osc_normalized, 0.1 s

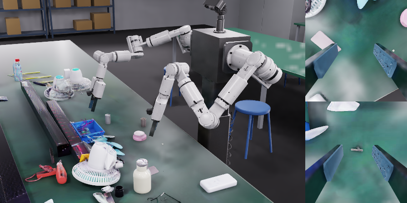R 630 -406 78, 30 1 -95, 5 -100 0, 50. L 449 199 157, 23 -14 -96, -50 -86 0, 63. Camera 991 1675 880, -32 -88 -34, -94 34 0

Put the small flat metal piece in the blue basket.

[0.001, -0.001, -0.037, 0.000, 0.001, -0.004, -0.06, 0.000, 0.000, 0.000, 0.000, 0.000, 0.000, -0.34]
